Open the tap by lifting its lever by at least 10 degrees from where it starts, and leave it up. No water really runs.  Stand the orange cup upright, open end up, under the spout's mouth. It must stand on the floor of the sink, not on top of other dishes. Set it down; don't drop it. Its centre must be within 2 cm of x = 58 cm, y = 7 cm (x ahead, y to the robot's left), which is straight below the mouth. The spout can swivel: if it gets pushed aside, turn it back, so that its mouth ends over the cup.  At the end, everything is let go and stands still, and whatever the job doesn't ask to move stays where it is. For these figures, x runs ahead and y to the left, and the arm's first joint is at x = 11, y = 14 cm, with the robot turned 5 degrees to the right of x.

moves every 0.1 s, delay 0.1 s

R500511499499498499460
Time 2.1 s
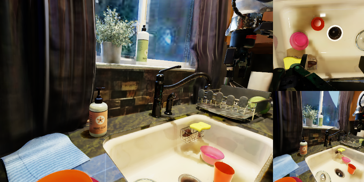C512 R600509380503600497415501448088e660421281

R500522497499497498460
R500536496498495497460
R499546496498493497468
R500545497498492497477
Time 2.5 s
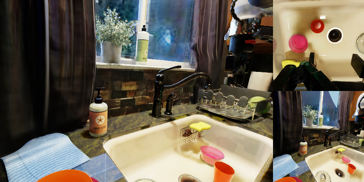C512 R600516379504600495416501446058e659420283

R500546497498491496486
R500546498498491496500
R500548498499491496500
R500535499499493497500
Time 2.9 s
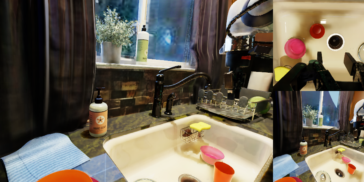C512 R600528377508599492419502442044e656419288

R500536498499492496500
R499537498499492496500
R499544498499491496500
R499534499499492497500
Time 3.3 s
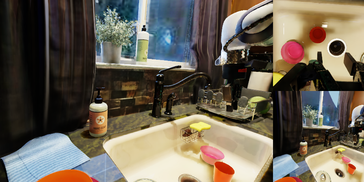C512 R600541376512599491423503437044e651418295

R499537498499492497500
R499539499499492497500
R499545498499491496500
R499535498499492497500
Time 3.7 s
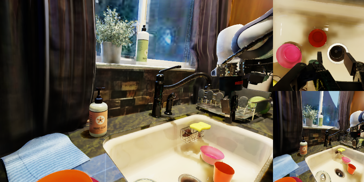C512 R600550375515598490426504433044e647417301

R499537498499492497500
R499539498499492497500
R499545498499491496500
R499535498499493497500
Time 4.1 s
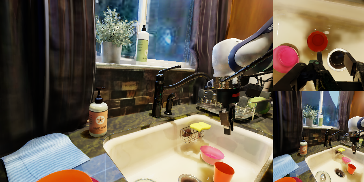C512 R601561374519598489431506428044e641417309

R498538498498493497500
R498540498499493496500
R497545499499492496500
R496535500499495497500
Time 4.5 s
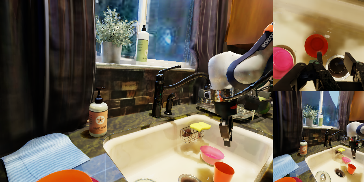C512 R602573372523597489436506423044e634419319

R495538500499496496500
R494537502500496496500
R493537502500495496500
R493536502500496497500
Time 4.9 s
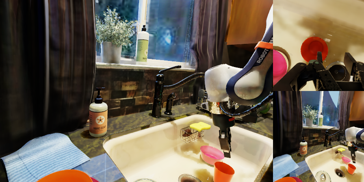C512 R602585370528595488442507419044e627424329

R494531502500496497500
R495526504501497497500
R496521505501498498500
R496517506
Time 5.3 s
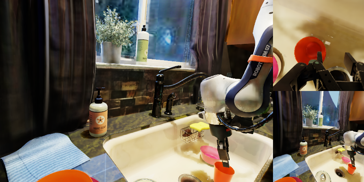C512 R601592369530595488445507417044e622428336

R497514507502499499500
R498512507
R498511507502499498500
R497511506
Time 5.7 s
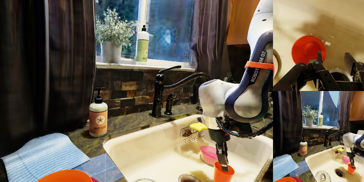C512 R601596369531594488447507416044e619431339

R497509506
R497506506
R498504507
R498502507
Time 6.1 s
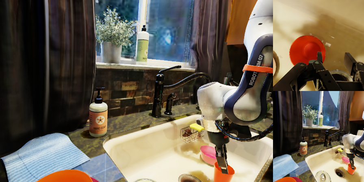C512 R601598368532594488447507415044e617432341

R498501507
R498501507
R498501507
R498501505
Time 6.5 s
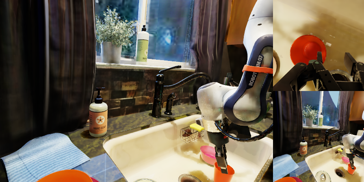C512 R601598369532594489447508415044e617432341

R498501504
R498501504
R499500504
R499500504
R499500504
R499500504
R499500504
R499501503
R499501502
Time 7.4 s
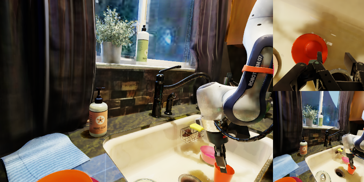C512 R601598370532594490447509416044e617432341

hold
hold
hold
R504511500
R508519500
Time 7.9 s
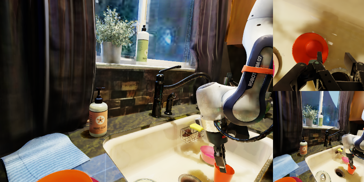C512 R601599370532594490447509416044e616433342

R510524500
R509523499
R507521500
R505517501
